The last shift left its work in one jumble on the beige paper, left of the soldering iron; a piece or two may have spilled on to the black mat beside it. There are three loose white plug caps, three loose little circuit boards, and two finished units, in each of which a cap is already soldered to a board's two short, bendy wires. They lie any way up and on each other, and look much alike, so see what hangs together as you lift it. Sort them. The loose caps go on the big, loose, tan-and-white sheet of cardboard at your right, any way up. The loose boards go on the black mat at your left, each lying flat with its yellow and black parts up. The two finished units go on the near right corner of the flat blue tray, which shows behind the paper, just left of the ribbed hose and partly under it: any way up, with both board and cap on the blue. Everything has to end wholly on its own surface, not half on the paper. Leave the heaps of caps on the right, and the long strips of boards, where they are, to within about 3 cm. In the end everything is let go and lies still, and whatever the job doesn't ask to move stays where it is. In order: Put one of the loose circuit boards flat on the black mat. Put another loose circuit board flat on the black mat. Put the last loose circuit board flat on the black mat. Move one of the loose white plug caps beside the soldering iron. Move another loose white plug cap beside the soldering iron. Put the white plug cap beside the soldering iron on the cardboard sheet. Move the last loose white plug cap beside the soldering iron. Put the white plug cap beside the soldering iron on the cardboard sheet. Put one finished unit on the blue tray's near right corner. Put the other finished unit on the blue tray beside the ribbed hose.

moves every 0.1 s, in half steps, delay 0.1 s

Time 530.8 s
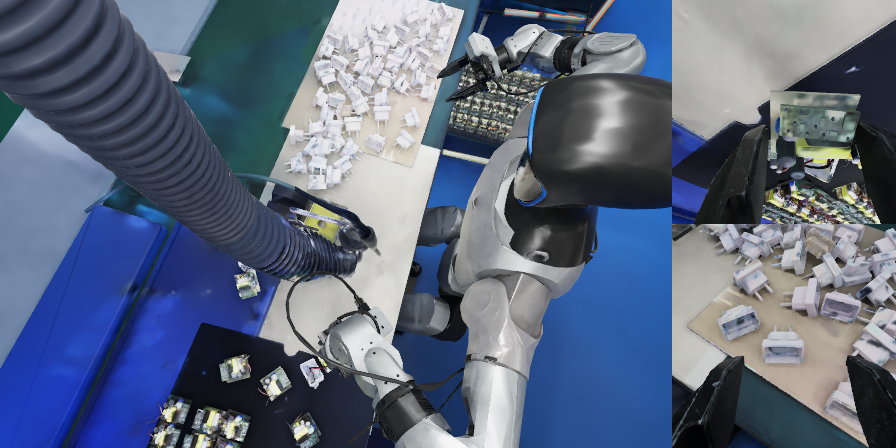C572 R559667385416551482480501598056e612617359 L499670246484598487556498417043e533608218

L508496510
L501496504
hold
hold
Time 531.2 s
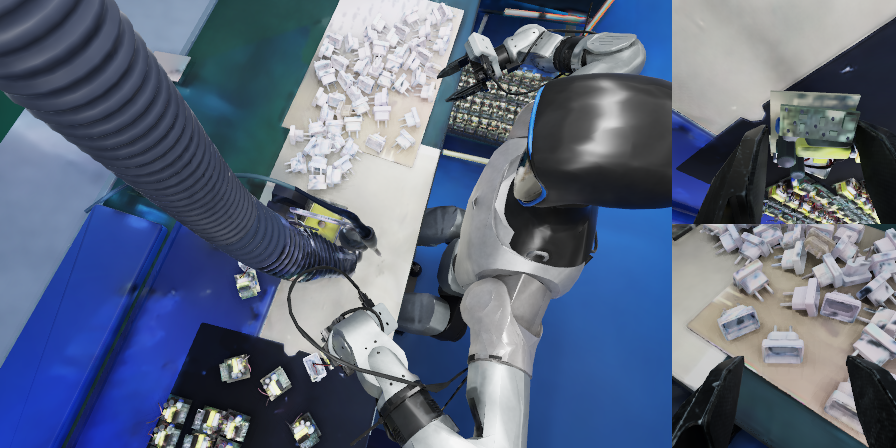C572 R559667385416551482480501598056e612617359 L500670247485598489555499416043e534606218

hold
hold
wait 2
L470496498503514508490
L440490498505526515490
